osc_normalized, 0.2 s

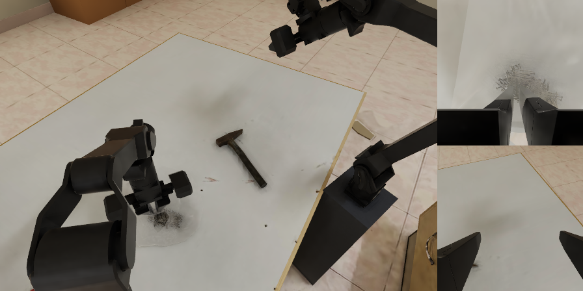R 356 -320 282, 77 -3 -64, -2 -100 2, 86. L 270 158 33, -3 1 -100, -23 -97 -1, 6. Camera -69 223 625, 53 -40 -75, -61 -79 0

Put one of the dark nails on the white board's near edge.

[0.000, 0.000, 0.000, 0.000, 0.000, 0.000, -1.00, -0.006, -0.002, -0.026, 0.000, 0.000, 0.000, 0.85]
